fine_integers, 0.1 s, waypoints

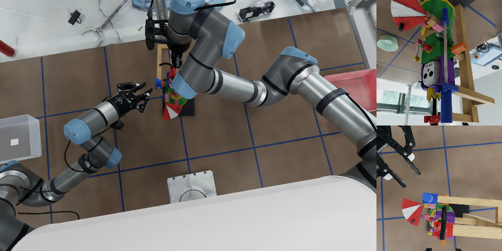R 532 -23 592, 3 16 -99, 99 -14 0, 31. L 479 102 504, 52 -70 -49, 81 59 1, 32. Camera 155 -8 1347, 18 -3 -98, -18 -98 -1
53225,-2271,59163,-22844,-19920,-1934,3073,47937,10207,50395,9682,18927,-5541,3215

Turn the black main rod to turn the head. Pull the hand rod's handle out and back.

53225,-2290,59180,-22829,-19865,-1894,3174,47333,10952,50858,9644,18940,-5580,3214
